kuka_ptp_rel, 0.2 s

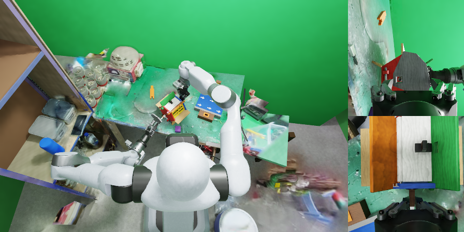R joints 35 87 -98 42 34 16 -74, 619 -51 96, -7 7 -99, 71 70 0, 12. L joints 22 -25 71 -110 -154 -28 45, 450 118 120, 86 -51 -1, 1 -1 100, 79. Camera -128 30 1247, 48 -2 -88, -2 -100 1

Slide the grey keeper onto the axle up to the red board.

R: GRIP(0.0)
L: PTP_REL {A1 -0.23, A2 -0.87, A3 -0.22, A4 0.28, A5 -0.16, A6 -0.37, A7 -0.56}
L: GRIP(65.1)
